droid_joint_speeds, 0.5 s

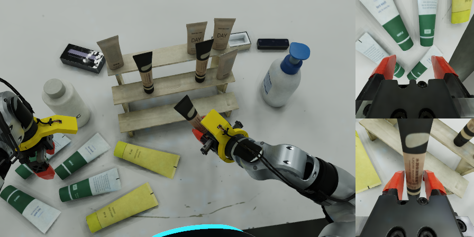R joints -39 -51 29 -33 73 55 -26, 308 -58 87, 68 44 -58, 64 -74 19, 28. L joints -113 71 -123 21 -34 17 -86, 263 261 91, -25 -4 -97, -95 -19 25, 56. Camera 83 20 639, 41 -5 -91, -12 -99 0

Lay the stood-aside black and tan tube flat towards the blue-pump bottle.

[-0.33, -0.67, 0.12, -0.01, 0.16, 0.64, 1.11, 0.80, 0.00, 0.00, 0.00, 0.00, 0.00, 0.00, 0.00, 0.36]
